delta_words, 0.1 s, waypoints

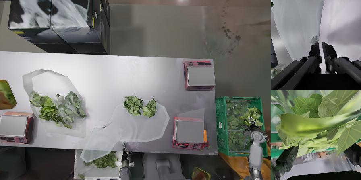R 1181 1317 -139, 57 73 38, -43 -13 89, 87. L -123 1437 -393, -9 67 74, 8 74 -67, 9. Camera 1458, 0 99 13, 100 0 0

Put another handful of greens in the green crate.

R left 2 up 33 near 6 cw 1 open 1 L away 1 ccw 1 close 9
